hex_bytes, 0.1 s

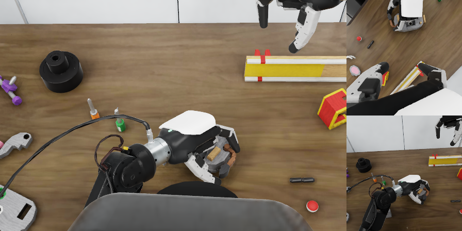R 145 604 531, -23 96 -17, -62 0 79, 57, tips -5 101 187, -5 177 181, -14 122 115, -33 124 111, -52 127 109. L 55 828 396, 65 69 -31, 54 -13 83, 63, tips 9 99 185, 8 181 179, 17 123 114, 36 124 110, 55 127 108. Camera 864, -5 85 52, 100 6 0

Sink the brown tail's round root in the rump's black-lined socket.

8008008008008008006998008008008008008008008008008008008008008008007F77E97738127F3802506800800800800800800800800800800800800800800800
